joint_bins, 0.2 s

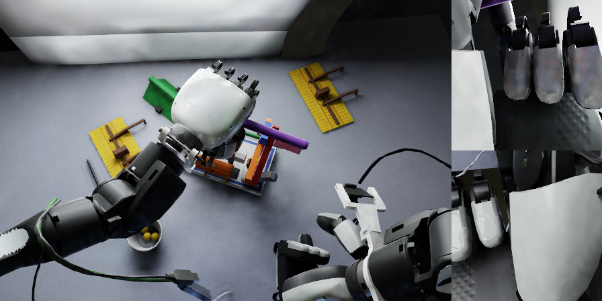R joints 3 -42 21 -156 69 6, 269 -96 189, 63 -14 -77, 51 -67 54, 20, tips 22 96 80, 27 54 85, 23 74 8, 40 72 -2, 58 70 -13. L joints 28 -62 47 -25 -39 90, 444 -4 207, 7 -74 -67, 76 -39 51, 13, tips 34 -90 68, 36 -56 74, 15 -76 6, 30 -74 -6, 46 -72 -18. Camera 166 40 744, 40 -2 -92, -6 -100 0

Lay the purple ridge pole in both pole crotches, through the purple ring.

127 128 128 128 128 128 69 128 128 128 128 128 128 128 128 128 128 128 128 128 128 128 132 121 135 125 123 129 0 128 128 128 128 128 128 128 128 128 128 128 128 128 128 128
